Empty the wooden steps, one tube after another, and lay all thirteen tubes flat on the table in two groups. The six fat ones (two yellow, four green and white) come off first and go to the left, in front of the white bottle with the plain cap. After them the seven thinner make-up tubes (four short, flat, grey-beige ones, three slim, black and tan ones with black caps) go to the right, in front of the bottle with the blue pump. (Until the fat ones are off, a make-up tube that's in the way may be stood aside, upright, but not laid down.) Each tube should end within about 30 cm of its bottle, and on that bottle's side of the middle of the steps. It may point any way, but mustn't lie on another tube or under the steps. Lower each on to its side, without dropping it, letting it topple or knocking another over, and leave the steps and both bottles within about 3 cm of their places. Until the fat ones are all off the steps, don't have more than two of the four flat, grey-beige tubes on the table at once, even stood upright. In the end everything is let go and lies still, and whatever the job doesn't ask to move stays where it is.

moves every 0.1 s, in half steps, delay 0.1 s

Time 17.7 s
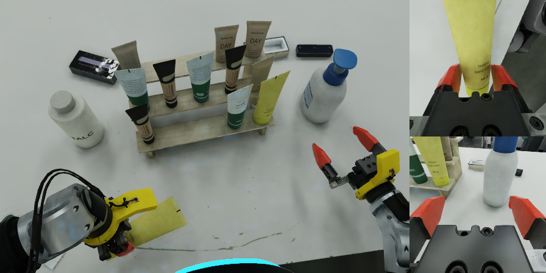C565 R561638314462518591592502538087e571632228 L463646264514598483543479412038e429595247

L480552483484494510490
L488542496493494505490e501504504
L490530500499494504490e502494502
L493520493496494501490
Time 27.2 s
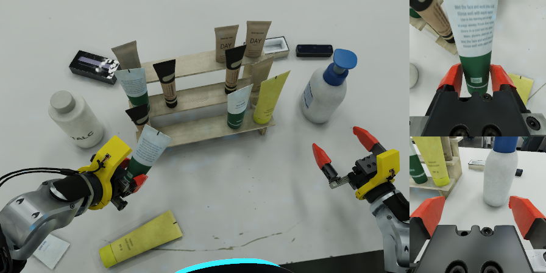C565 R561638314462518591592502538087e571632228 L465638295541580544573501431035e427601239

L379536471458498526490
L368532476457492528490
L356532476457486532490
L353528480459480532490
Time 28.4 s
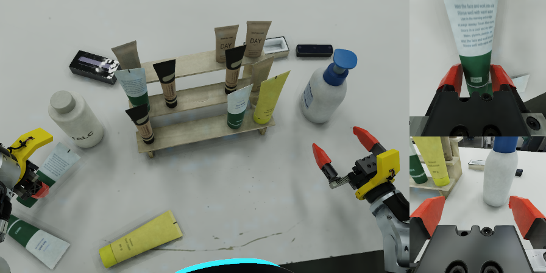C565 R561638314462518591592502538087e571632228 L417652291502600499583498445035e431600250

L483530489497494504490
L487518492500494502490
L491514493498494502490
L491508493498494502521
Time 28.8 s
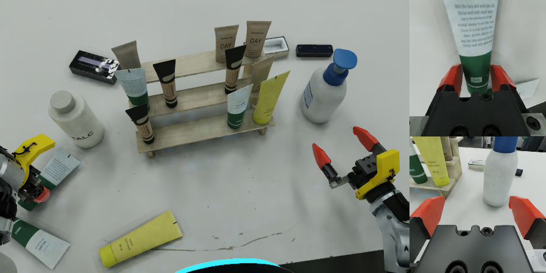C565 R561638314462518591592502538087e571632228 L416655291500600499583500445035e431602251

L491506491498494502521
L489504490498494502514
L488504488498494500500
L488504488496494499500
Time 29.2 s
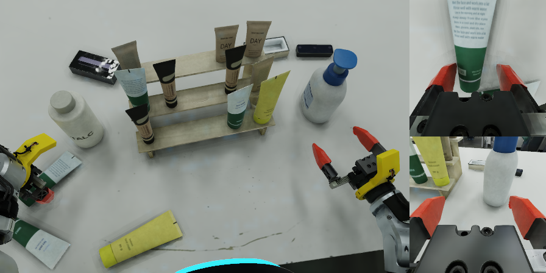C565 R561638314462518591592502538087e571632228 L416655291500600499584500445054e431602251

L491504491498494500500
L495502495
L499502496
hold
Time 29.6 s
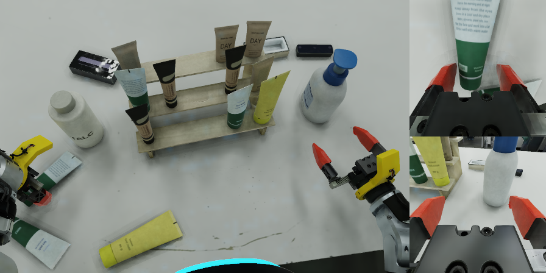C565 R561638314462518591592502538087e571632228 L414656290500600499585500447054e431602251

hold
hold
hold
L500480500
L500460500
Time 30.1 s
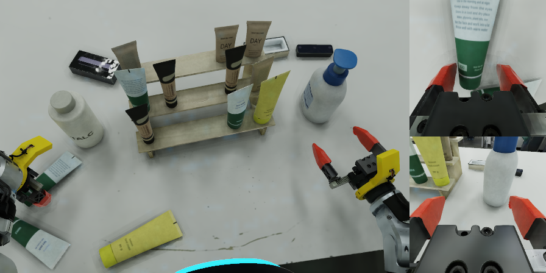C565 R561638314462518591592502538087e571632228 L414655290500600499585500447054e431601250

L510442503510504485500
L516440504518506472500
L546452515532510452500
L579464528541512442500
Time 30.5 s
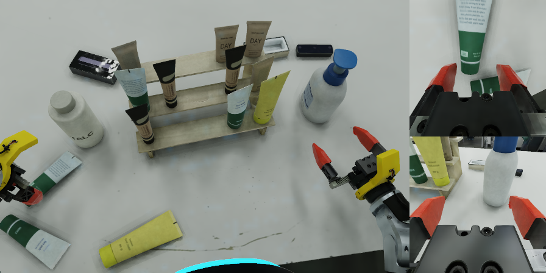C565 R561638314462518591592502538087e571632228 L416646290513599508584493447054e429598246

L610478537544512440500
L631480546545512444500
L642480548544508450500
L641478546543504456500
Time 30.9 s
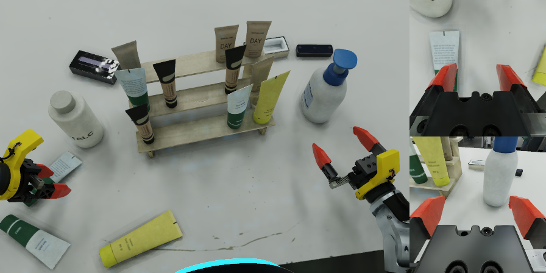C565 R561638314462518591592502538087e571632228 L435646294544585527577479440054e427600241

L641476542542498464500
L641474542541494468500
L638470535540490474495
L631468532540488478495
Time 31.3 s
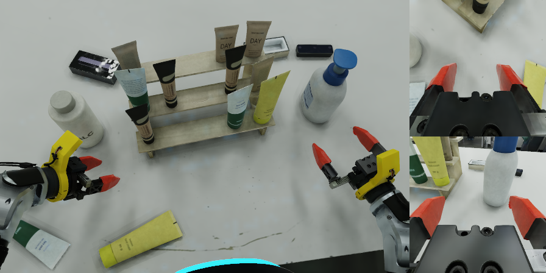C565 R561638314462518591592502538087e571632228 L458645300556569546576479438053e427604238

L623468527537484483500
L617470526537480485500
L610472521536478487500
L604472518536476489500
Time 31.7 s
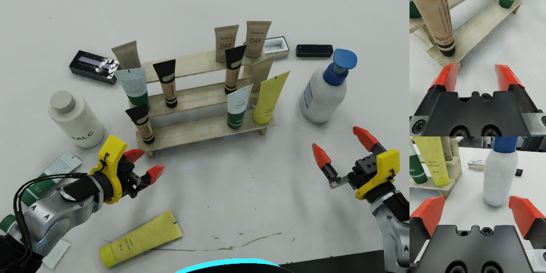C565 R561638314462518591592502538087e571632228 L478642304555553565581486443050e430613240

L603472516535472493500
L601478515537470496500
L603478518541464496500
L602478520545458497500
